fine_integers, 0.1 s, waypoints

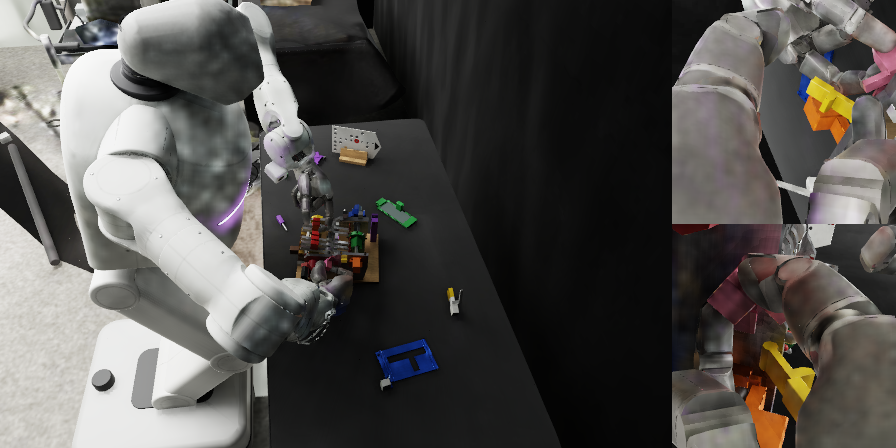R 329 -67 92, -15 90 -40, -80 13 58, 13, tips -42 -84 194, -41 -103 194, -24 -78 97, -5 -82 91, 16 -87 80. L 299 0 178, -26 -87 -42, 55 22 -80, 48, tips -50 67 199, -48 124 199, -25 77 99, -5 79 94, 14 83 85. Camera 259 -829 1058, 8 68 -73, 99 -12 0
32929,-6679,9161,-11674,20417,14365,1294,-4194,-8375,19402,-4054,-10327,19426,-2428,-7781,9656,-454,-8172,9143,1619,-8733,8046,29878,-15,17786,9693,23674,-16334,4813,-4965,6680,19887,-4812,12419,19901,-2534,7680,9935,-526,7922,9403,1366,8280,8456

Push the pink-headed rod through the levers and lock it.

32947,-6717,9116,-11583,20415,14396,0,-4196,-8371,19404,-4056,-10332,19428,-2429,-7781,9656,-454,-8172,9143,1616,-8739,8042,29862,-2,17760,9718,23662,-16316,4927,-4931,6789,19871,-4791,12355,19891,-2534,7680,9935,-526,7922,9403,1366,8280,8456
